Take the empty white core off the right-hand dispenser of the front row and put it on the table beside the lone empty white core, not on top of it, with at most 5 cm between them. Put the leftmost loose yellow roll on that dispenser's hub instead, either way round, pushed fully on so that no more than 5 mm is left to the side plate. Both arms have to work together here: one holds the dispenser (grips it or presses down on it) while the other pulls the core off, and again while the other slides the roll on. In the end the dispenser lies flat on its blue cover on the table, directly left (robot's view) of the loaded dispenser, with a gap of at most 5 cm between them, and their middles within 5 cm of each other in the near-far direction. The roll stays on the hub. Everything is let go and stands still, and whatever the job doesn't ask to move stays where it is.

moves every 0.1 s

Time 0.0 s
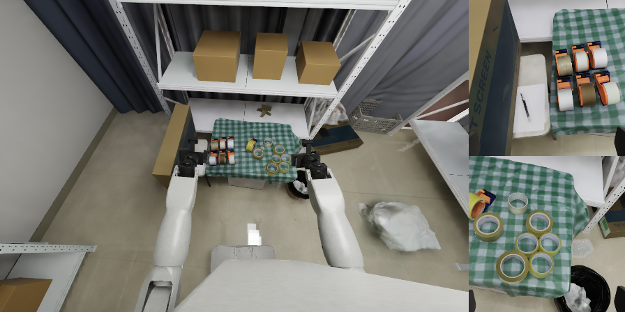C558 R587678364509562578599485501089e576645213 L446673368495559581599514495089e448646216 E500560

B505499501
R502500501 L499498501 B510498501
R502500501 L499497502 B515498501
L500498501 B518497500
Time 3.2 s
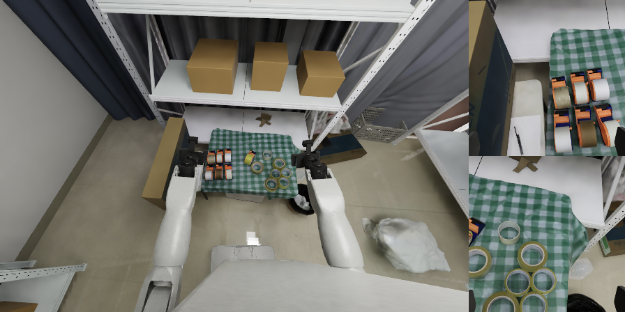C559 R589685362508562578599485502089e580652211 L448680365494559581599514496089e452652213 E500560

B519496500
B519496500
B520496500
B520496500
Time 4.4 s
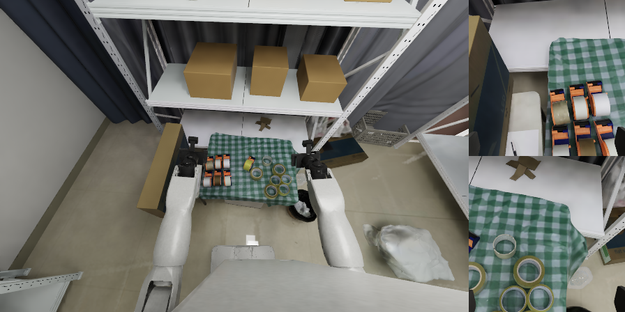C559 R591678361508562578599485502089e582645210 L449672363494559581599514497089e454645211 E500560

B520496500
B520496500
B520496500
B520496500
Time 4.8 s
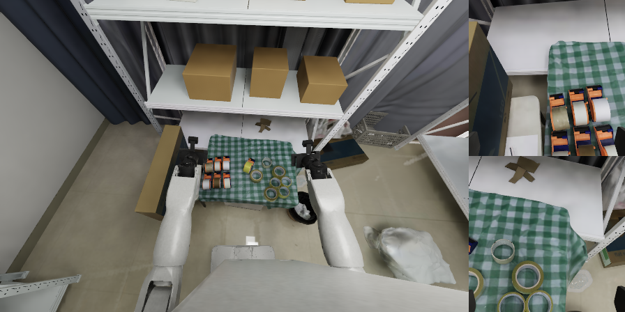C559 R589684360508562578599485502089e581651209 L448679362494559581599514496089e452651210 E500560

B520496500
B519496500
B519496500
B519496500
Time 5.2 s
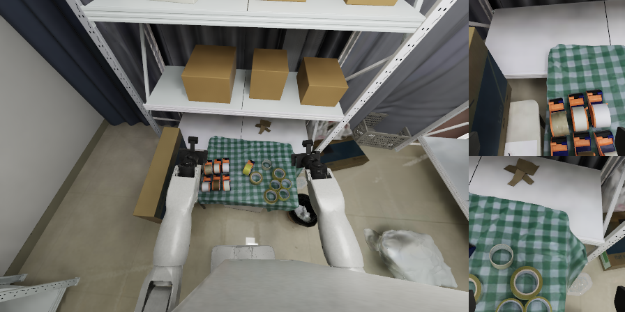C559 R590683362508562578599485502089e581650211 L449678365495559581599514496089e453651212 E500560

B520496500
B520496500
B520496500
B520496500
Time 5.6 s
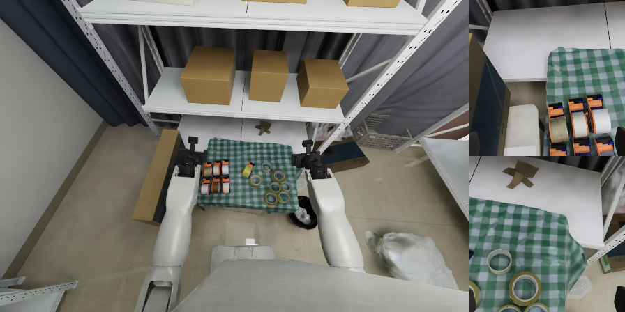C560 R591685360508562578599485502089e582652209 L450679362494559581599514497089e454652210 E500560

B520496500
B520496500
B520496500
B519497500
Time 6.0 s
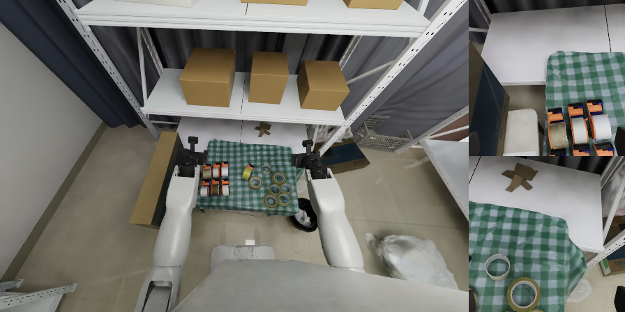C560 R589683361508562578599485502089e580650209 L447678363494559581599514497089e452650211 E500560

B519497500
B519497500
B520496500
B520496500
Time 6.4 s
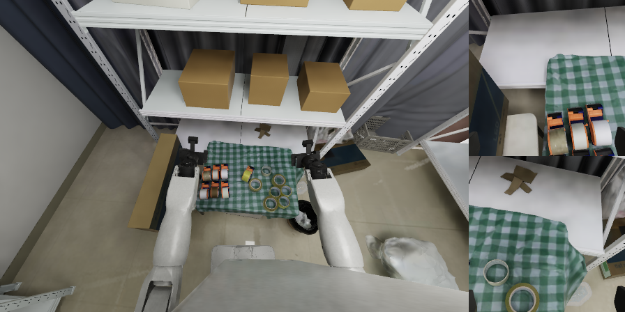C559 R591681368508562578599485502089e583648217 L450675370494559581599514496089e454648218 E500560

B520496500
B520496500
B520496500
B520496500
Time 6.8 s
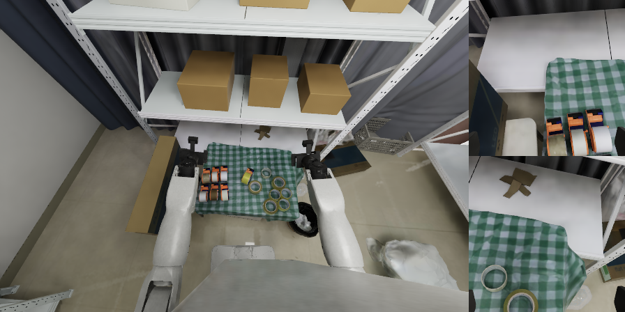C559 R586681360508562578599485502089e577649209 L445676363495559581599514496089e448649211 E500560

B520496500
B519496500
B519496500
B519496500
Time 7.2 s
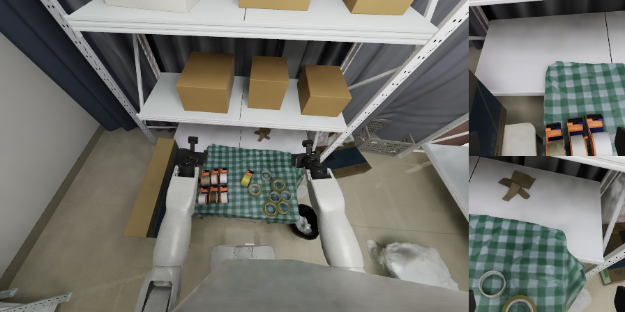C559 R590682361508562578599485502089e581649210 L449677364495559581599514496089e453649212 E500560

B519496500
B520496500
B520496500
B520496500
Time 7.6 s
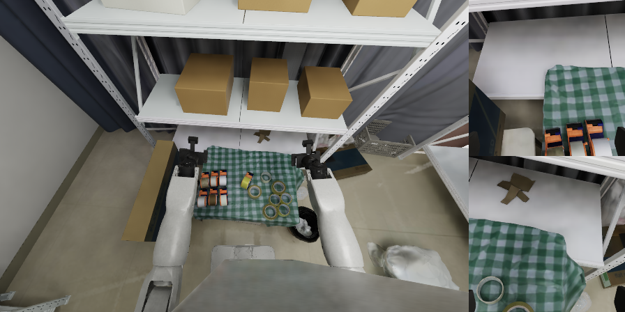C559 R584683367507562578599485504089e577650216 L443677367493559580599514498089e449650215 E500560

B520496500
B520496500
B520496500
B520496500
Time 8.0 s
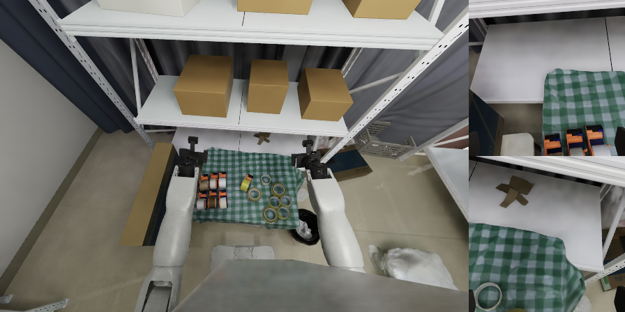C560 R590682359509562578599485501089e579650208 L449677363495559581599514495089e451650210 E500560

B520496500
B519496500
B519497500
B519497500
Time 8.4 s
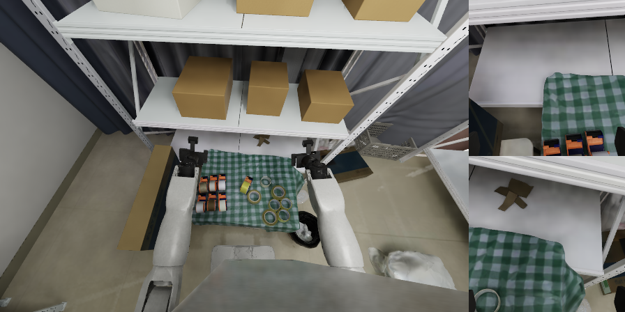C559 R588682363507562578599485503089e581649212 L447676364494559581599514497089e452649212 E500560

B520497500
B520496500
B520496500
B520496500
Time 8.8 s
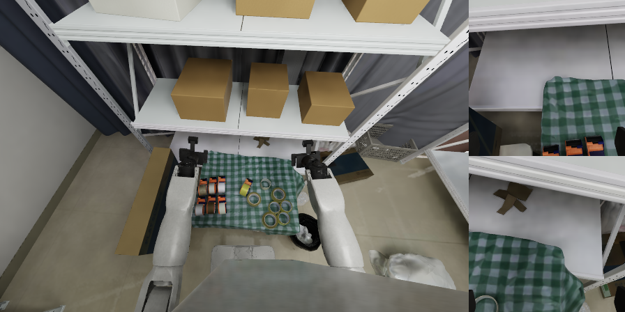C560 R589683361507562578599485503089e581650209 L448678363494559581599514497089e453650210 E500560

B520496500
B519496500
B519496500
B519496500
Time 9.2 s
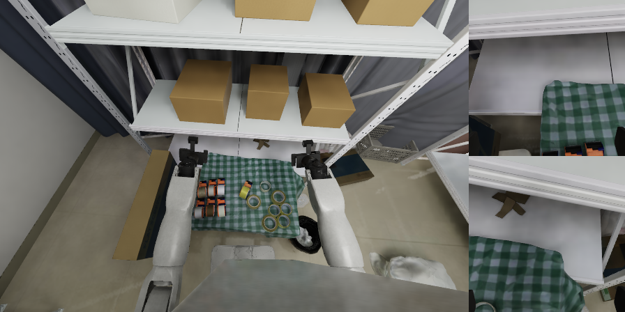C559 R589681362507562578599485503089e581648211 L448676364494559581599514497089e453648212 E500560

B520496500
B520496500
B520496500
B520496500
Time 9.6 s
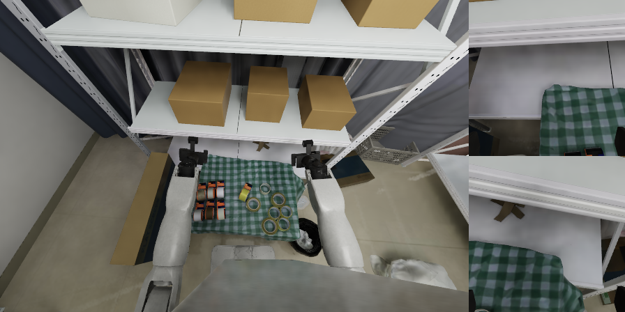C560 R590682359508562578599485502089e581649208 L449677362495559581599514496089e453650209 E500560

B520496500
B520496500
B515497500
B510498500
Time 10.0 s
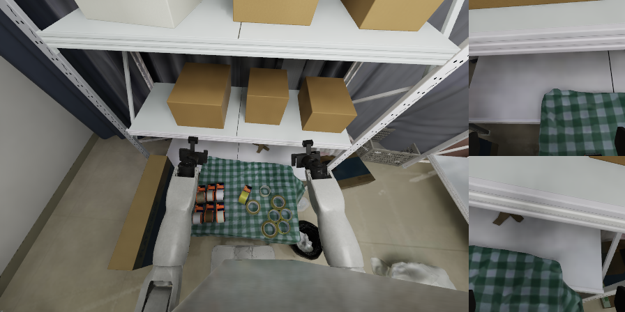C559 R591681362508562578599485501089e581649211 L450676366495559581599514496089e453649213 E500560

B505499500
hold
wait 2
R500507500e500507500 L499507500e500507500
R500514500e500514500 L499514500e500514500
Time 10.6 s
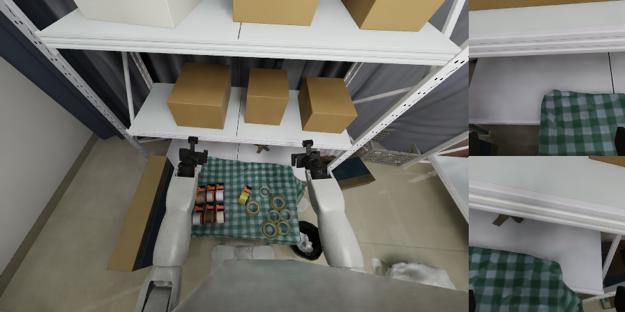C559 R587680360508562578599485502089e579648208 L446675362494559581599514497089e451648209 E500560

R500520500e500520500 L500521500e500520500
R500523500e500523500 L501523500e500523500
R500523500e500523500 L500524500e500523500
R500524499e500524499 L500524500e500524500
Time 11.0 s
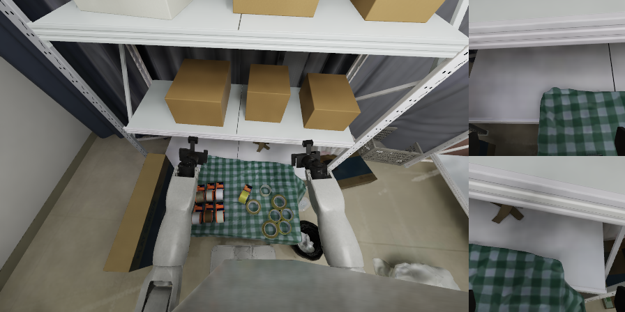C559 R591684360507562578599485502089e583652209 L450679363494559581599514497089e454652210 E500560

R500523500e500523500 L500524500e500523500
R500523500e500524500 L500524500e500524500
R500522500e500523500 L500523500e500523500
R500523500e500524500 L500524500e500524500
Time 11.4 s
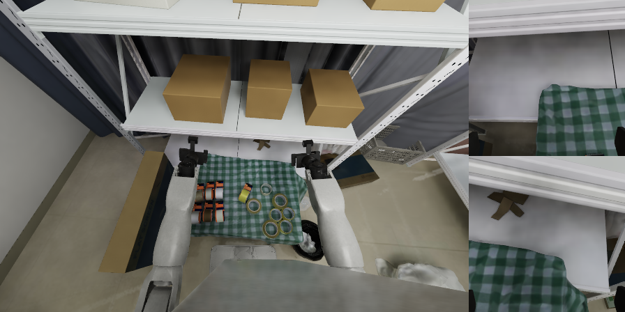C559 R589683361507562578599485503089e581650210 L447677363494559581599514497089e453650210 E500560

R500523500e500523500 L500524500e500523500
R500523500e500523500 L500524500e500523500
R500523500e500523500 L500523500e500523500
R500522501e500524500 L500523500e500524500
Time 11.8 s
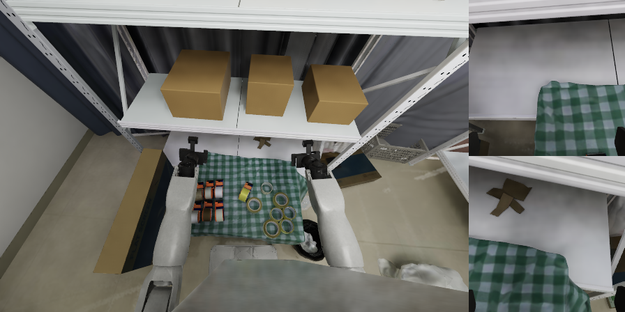C559 R589683363508562578599485502089e580651212 L448678366495559581599514496089e452651213 E500560

R500523501e500524500 L500524500e500524500
R500523500e500524500 L500524500e500524500
R500523500e500523500 L500524500e500523500
R500523500e500523500 L501524500e500523500
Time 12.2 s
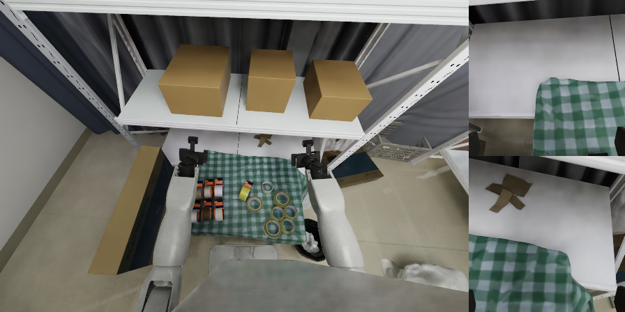C559 R592684362507562578599485503089e584651211 L451679363494559581599514497089e456651211 E500560

R500523500e500523500 L501523500e500523500
R500523500e500524500 L500524499e500524500
R500523500e500524500 L499524499e500524500
R500523500e500523500 L500524500e500523500
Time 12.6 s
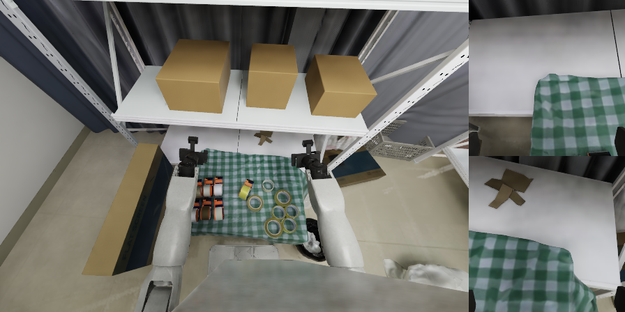C559 R594684357508562578599485502089e585651206 L453679360494559581599514496089e457652208 E500560

R500523500e500523500 L500523500e500523500
R500523500e500523500 L500523500e500523500
R500523500e500524500 L500523500e500524500
R500523500e500524500 L500523500e500524500
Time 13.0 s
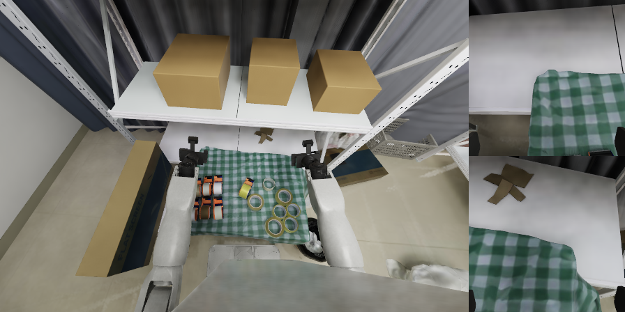C559 R586685360508562578599485502089e578653209 L445680362494559581599514497089e450653210 E500560

R500523500e500524500 L500524500e500524500
R500523500e500523500 L500524500e500523500
R500523500e500523500 L500524500e500523500
R500523500e500523500 L500523500e500523500
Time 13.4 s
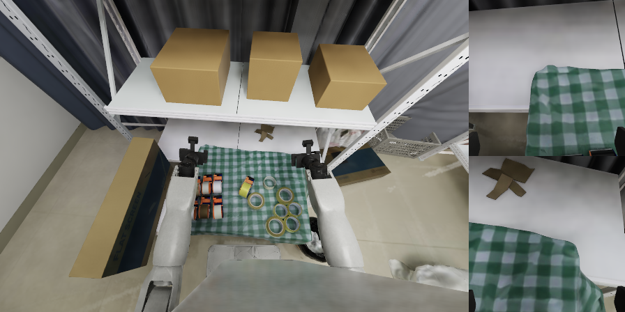C560 R591681361508562578599485502089e583649210 L450676364494559581599514497089e454649211 E500560

R500523500e500523500 L500523500e500523500
R499523500e500524500 L500523500e500524500
R500523500e500524500 L500524500e500524500
R500523500e500524500 L500524500e500524500
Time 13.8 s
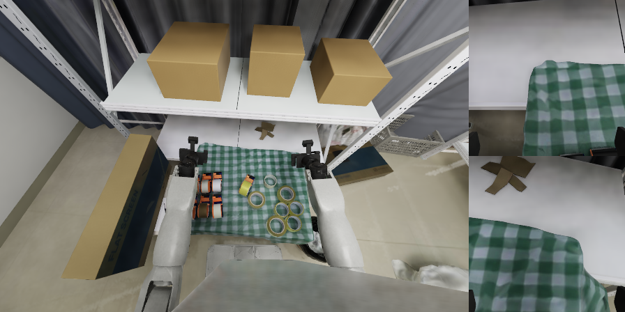C560 R588684360508562578599485502089e580651209 L447679363494559581599514496089e451652211 E500560

R500517500e500517500 L500518500e500517500
R500511501e500511500 L500511500e500511500
R500506500e500507500 L500506500e500507500
R500505500e500506500 L500505500e500506500
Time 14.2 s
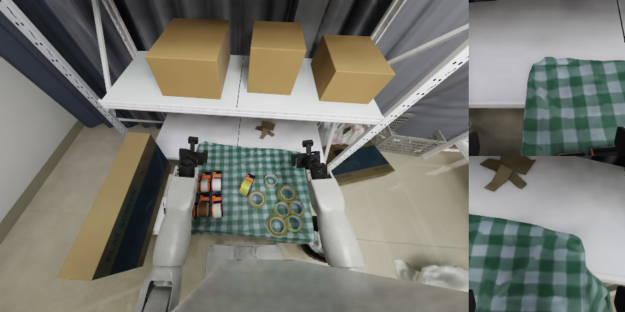C559 R590681363508562578599485502089e581649212 L448676366494559580599514497089e453649213 E500560

R500505500e500507500 L500505500e500507500
R500505500e501507500 L500505500e500508500
R500506500e501507500 L500505500e500507500
R500505500e500506500 L500505500e500506500
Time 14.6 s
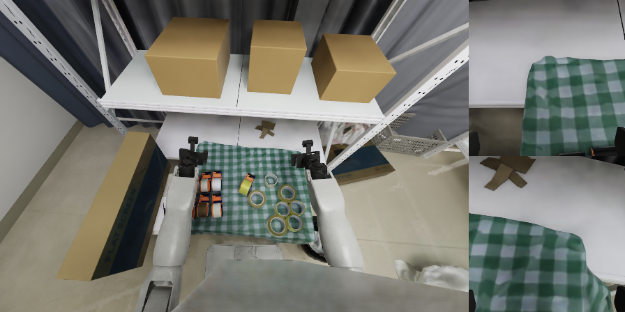C559 R590682363508562578599485502089e581649212 L448677366494559580599514497089e453649213 E500560

R500504500e500506500 L500505500e500506500
R500504500e500507500 L500505500e500507500
R500505500e500507500 L500504500e499507500
R500506500e500507500 L500505500e500507500
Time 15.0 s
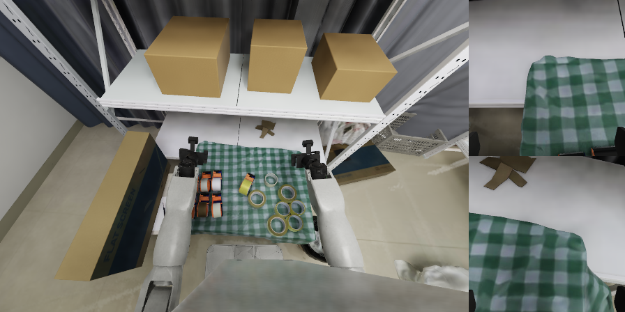C559 R587683361508562578599485502089e579651210 L446678364494559581599514496089e450651211 E500560

R500505500e500506500 L500505500e500506500
R500505500e500506500 L500505500e500506500
R500505501e501506501 L500505500e500506500
R500505500e501507500 L500505500e500507500
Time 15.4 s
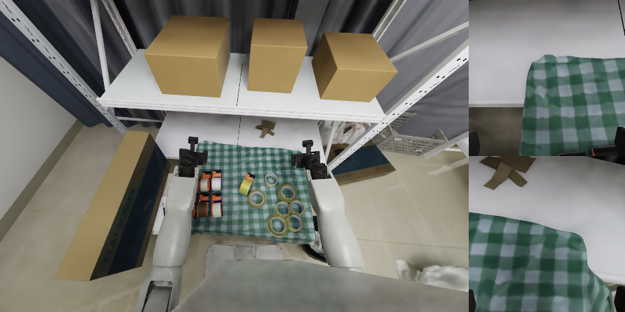C559 R588684361508562578599485502089e579651210 L446679364494559580599514496089e450651211 E500560

R501505500e500507500 L500505500e500507500
R500505500e500506500 L500505500e500506500
R500505500e500507500 L500505500e500507500
R500504500e500506500 L500504500e500506500
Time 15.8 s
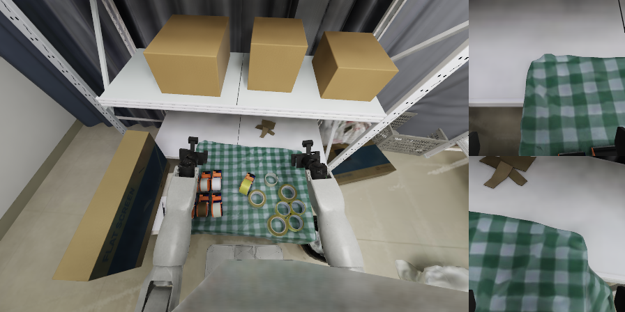C560 R588686357509562578599485500089e577653206 L447681362496559581599514495089e449653210 E500560

R500504500e500505500 L500504500e500505500
Re500503500 Le500503500
Re500502500 Le500502500
Re500502500 Le500501500
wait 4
R500502500
hold
hold
R500502500
hold
R500502500
R500502500
hold
hold
R500502500
R500502500
R500502500
R500502500
R500502500
R500502500
R500502500
R500502500
R500502500
R500502500
R500502500
R500502500
R489504489498500501500 L505511490496499499500
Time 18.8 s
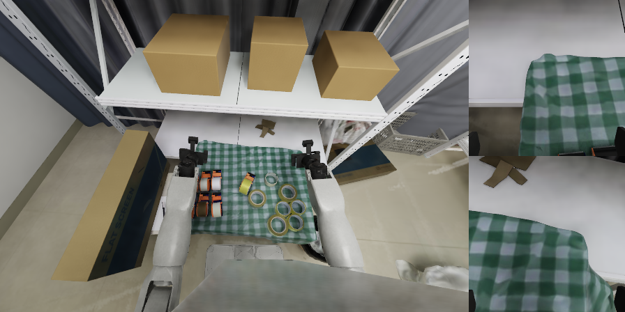C560 R588685357509562578599485500089e576653206 L447680362496560580599514495089e449653210 E500560

R479506479496501502500 L511521480491498497500
R474507474495501503500 L515525475490497496500
R468512471494500504500 L516528472489497496494
R469510472494500503500 L517529472489497496494
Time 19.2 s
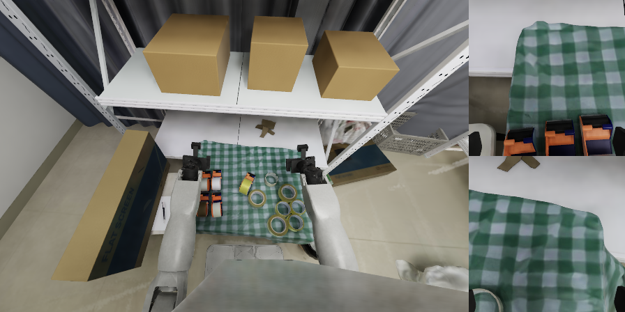C560 R579687348508568573599489500089e571653200 L451688353495570571599510497085e454653206 E500560

R474507474495501502500 L516526474489497497500
R473507474495501502500 L516525475490497496500
R472507473495501503500 L517526474490497496500
R472507473495501503500 L516526474490497496500
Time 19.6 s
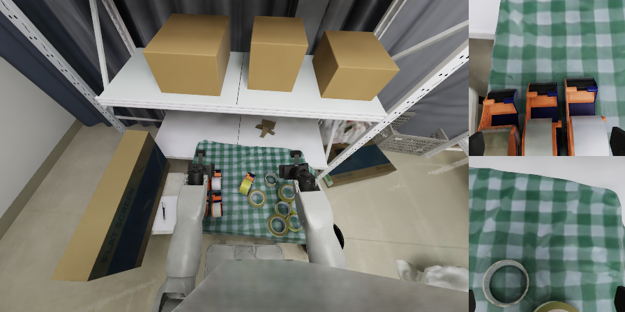C560 R570688340507572569600491500089e565653194 L456696345495578562600507499083e459653203 E500560

R472508473495501503500 L516527473489497496493e495491490
R471508473495501503500 L516527473488497496493e443490496
R472505473494500503500e490489481 L511525473488499497500
R472503472494500503500e492492482 L500525471487498500500e435491503
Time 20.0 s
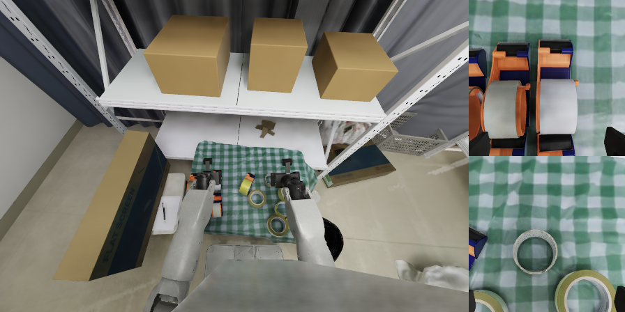C559 R559691333504577564600495500089e559649190 L465704337498586551600500503075e454651202 E500560

R473502473495500503500 L502528469486497499500e448492504
R477503474495501502500 L507527471487498498500e465493505
R474505473494502502500 L506524479488498498495
R473503475495501503500e525497489 L503519489490498499495
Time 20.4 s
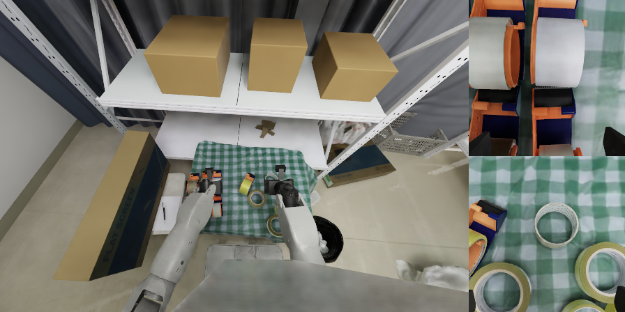C559 R550692324502581559600497500089e555647184 L466716325499594534600499507074e439649203 E500560

R475502478495500503500e543500495 L502515494492499499500e485496516
R486503480496499501500e545500497 L501510497494500499500e485496515
R503501489498500498500e532499500 L495511499494500501500
R504498497 L495511501494499501500
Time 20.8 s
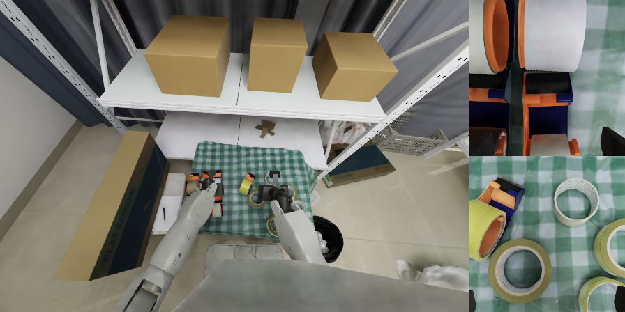C559 R542694317500584554600500499089e566647182 L468722322500597524600498508070e435649208 E500560

R500496502 L496509503495499500500
R498496501 L499506503496500499500e487495516
R498497501e512499504 L497505502496500500500e485494516
R498497501e516499506 L494505503496500501500
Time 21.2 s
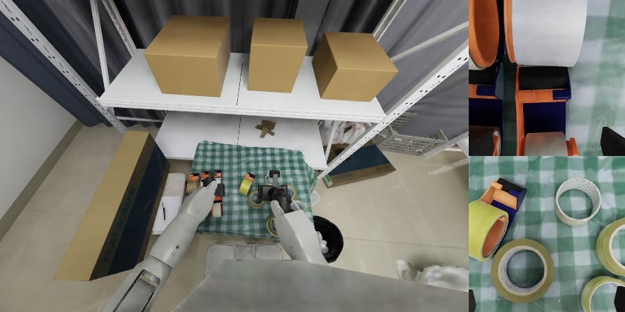C559 R540694316499584554600502499089e568647182 L469727321501599516600498507070e431648214 E500560

R501497502 L494504504497500501500
R506497502 L497505503497499500500e489494514
R500498500 L500503501e484493513
R498499499e513499505 L496499503
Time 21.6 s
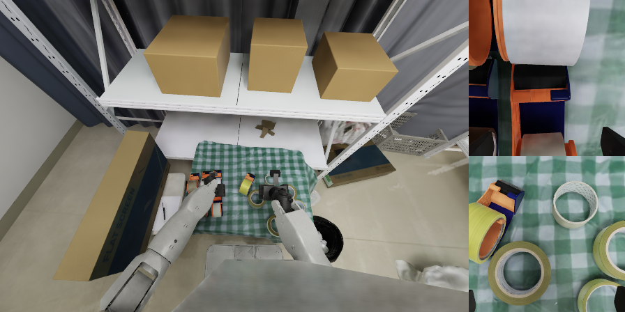C559 R542693317500584555600500499089e570648183 L470729321502599512600497507070e429647218 E500560

R497499499e513499504 L492496504
R501498501 L495497503
R504498501 L498498502
L498498502
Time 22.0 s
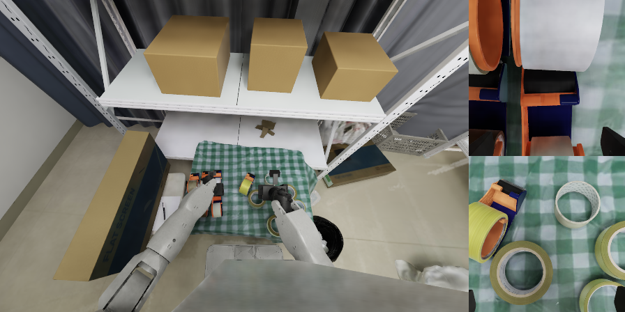C559 R542693317500584555600501500089e573648184 L468729322501599513600498508070e428646218 E500560

R499499499 L499497501
L499498500
R499498500
hold
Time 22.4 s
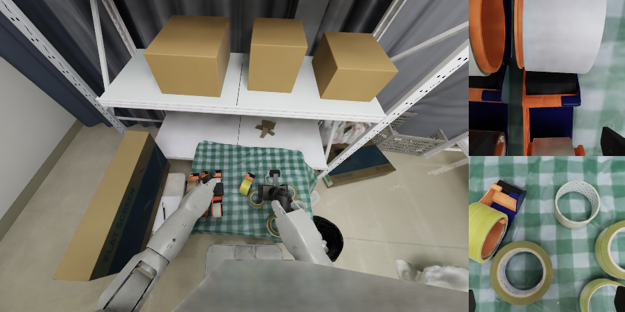C559 R542693317500584555600501499089e573648184 L468729322500599513600498508070e427646219 E500560

L500498500
L500498500
hold
hold
hold
hold
L501498500
L500498500
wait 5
L500498500
hold
hold
L503506500
L504513501
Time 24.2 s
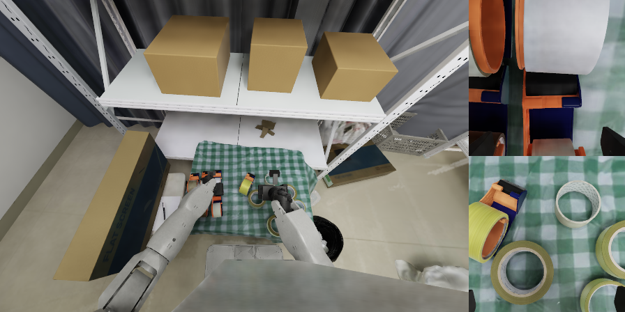C559 R542693317500584555600501499089e573648184 L468729322501599513600498509070e427646219 E500560

L504514502e494495513
L503509503e490493514
R500498500 L500505504
L494503507
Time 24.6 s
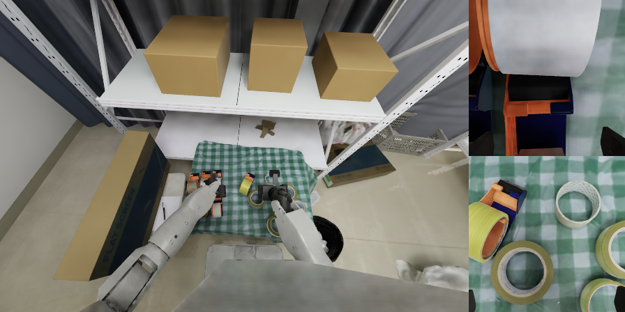C559 R542693317500584555600501499089e573648184 L470735322501599512600498508070e425645223 E500560

L496505504
L500506501e490493511
L501506501e488492513
L497503504
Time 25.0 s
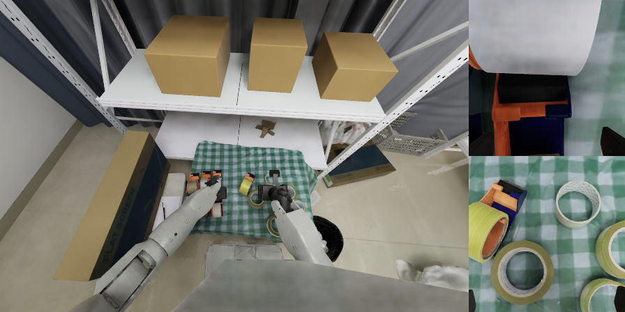C559 R542693317500584555600501499089e573648184 L472739320502599511600497507070e423644226 E500560

L492499508
L497497505
L500497502
L500498501
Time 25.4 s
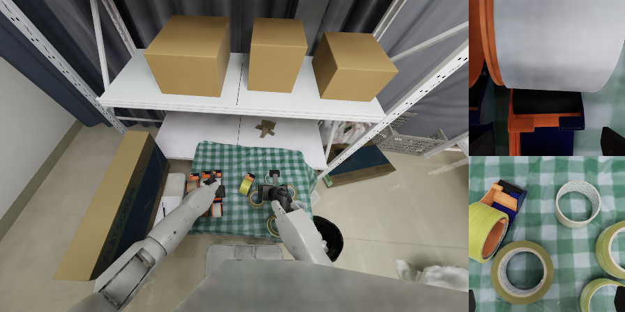C559 R542693317500584555600501499089e573648184 L469739322501599513600498509070e423643227 E500560

L500498501
L500498501
L500498501
L501498501
L501498501
L500498501
L500498500
L500498500
L500498500
R500498500 L501498500
L500498500
L500498500
hold
L500498500
L500498500
hold
L500498500
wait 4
L501501500
L501504500500499500500
L501504501
L503504500e496495509
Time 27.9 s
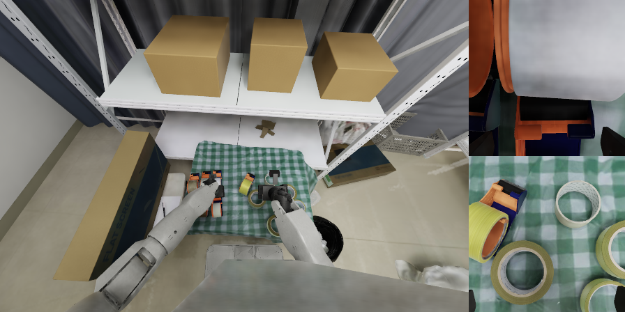C559 R542693317500584555600501499089e573648184 L468741322499599513600499510070e423643227 E500560

L504504500e494494511
L500502503
L493502505
L494504503
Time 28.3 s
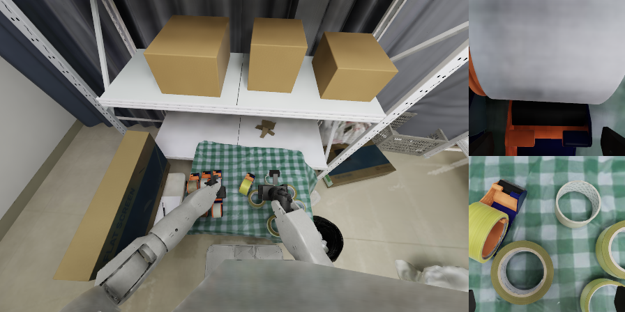C559 R542693317500584555600501499089e573648184 L470743322500599513600499509070e422643230 E500560

L499504500
L499504501e495495508
L500504501e495494510
R500498500 L499502503
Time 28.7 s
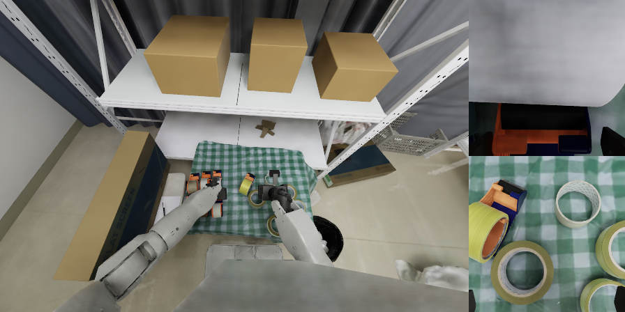C559 R542693317500584555600501499089e573648184 L471746321501599512600498508070e421642232 E500560

L494502504
L496504502
R501498501 L499504500
hold
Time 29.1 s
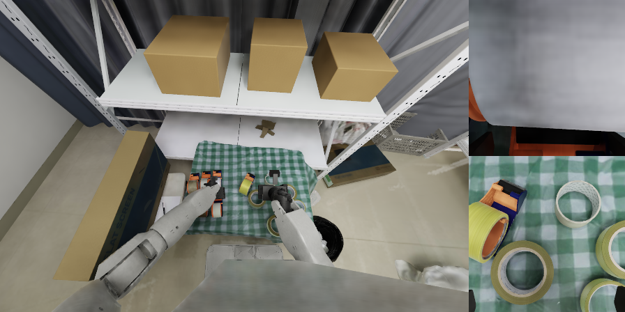C559 R542693317500584555600501499089e573648184 L468748323500599513599499510070e421642233 E500560

L500498501e497496505
R500498500 L501498501e497496505
L500497502
L497497502
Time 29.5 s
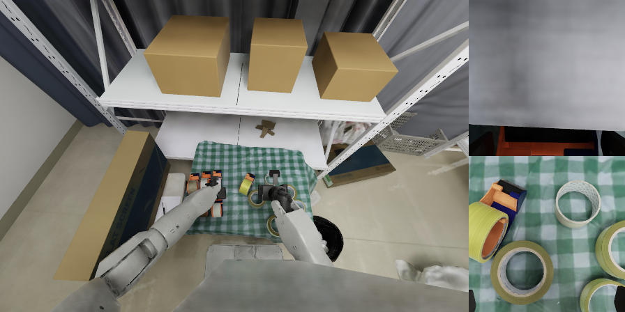C559 R542693317500584555600501499089e573648184 L470748323500599513600499509070e421642234 E500560

L499499499
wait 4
R500498500 L500498500
R500498500
R500498500
hold
L500498500
hold
L500498500
L500498500
L500498500
hold
